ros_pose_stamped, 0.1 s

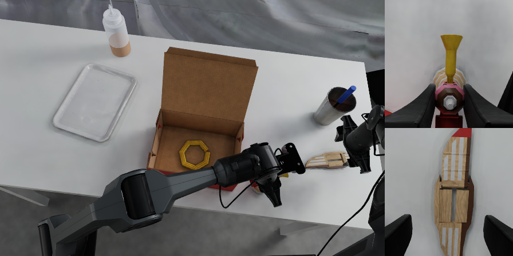R 354 -424 66, 4 -9 -100, -96 -27 -1, 70. L 233 -196 81, 13 -30 -94, -92 -40 0, 28. Camera -2 14 851, 42 2 -91, 14 -99 5
right_pose: {position: {x: 0.3541, y: -0.4241, z: 0.0658}, orientation: {x: 0.795, y: -0.605, z: 0.042, w: 0.023}}
right_gripper: {position: 0.0703}
left_pose: {position: {x: 0.2332, y: -0.1956, z: 0.0808}, orientation: {x: 0.825, y: -0.539, z: 0.141, w: 0.092}}
left_gripper: {position: 0.0277}

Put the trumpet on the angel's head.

right_pose: {position: {x: 0.3478, y: -0.4264, z: 0.0658}, orientation: {x: 0.788, y: -0.615, z: 0.032, w: 0.019}}
right_gripper: {position: 0.0712}
left_pose: {position: {x: 0.2351, y: -0.1946, z: 0.0799}, orientation: {x: 0.825, y: -0.539, z: 0.143, w: 0.091}}
left_gripper: {position: 0.0000}
